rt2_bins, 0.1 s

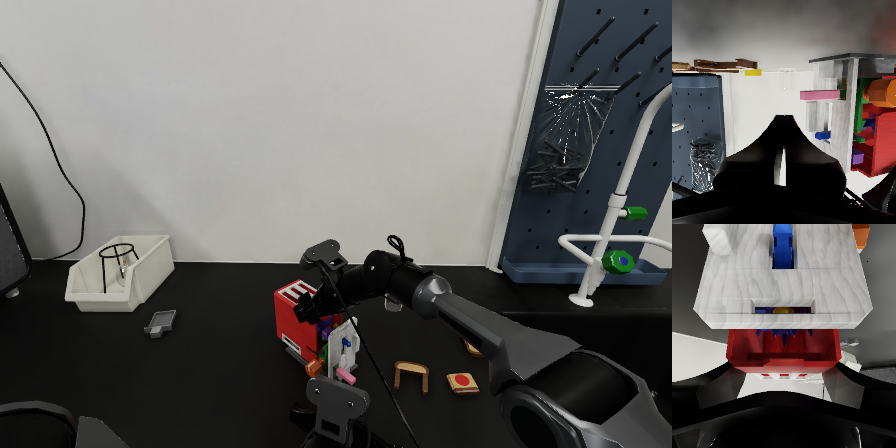R 527 26 137, 53 54 -65, -72 70 0, 74. L 368 -46 63, 90 -36 -26, 37 93 0, 0. Camera -1 -16 531, 92 0 -39, 0 -100 0

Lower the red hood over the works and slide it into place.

0 128 128 128 128 128 128 159 130 128 127 128 128 128 255
